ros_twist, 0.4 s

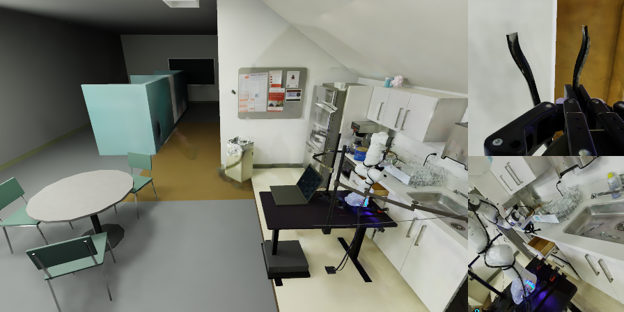R 360 333 810, 13 -1 -99, -99 0 -13, 8. Camera -1380 -1827 2036, 4 91 -41, 100 -4 0

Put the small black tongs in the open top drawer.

twist: {linear: {x: -0.116, y: 0.206, z: -0.066}, angular: {x: 0.00, y: 0.17, z: 0.23}}
gripper: {position: 0.000}
